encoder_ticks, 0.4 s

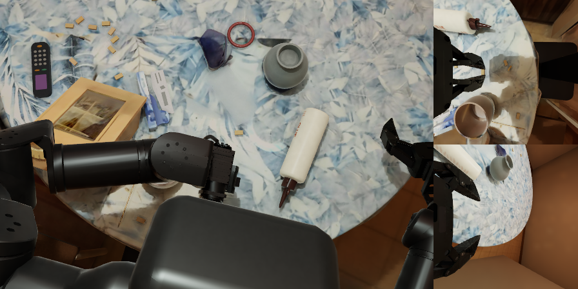R joints 7 -9 -13 -91 5 24 32, 479 -322 109, 77 23 -60, 28 -96 -1, 95. L joints -26 32 -74 -100 -66 -17 -76, 226 47 47, 1 0 -100, -7 100 0, 18. Camera 119 17 1170, 17 5 -98, 27 -96 0
2125,1942,1899,1011,2107,2321,2409,95,1754,2407,1202,912,1300,1851,1179,18

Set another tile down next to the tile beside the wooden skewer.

2125,1942,1899,1011,2107,2321,2409,95,1828,2592,1143,737,1210,1819,1247,0
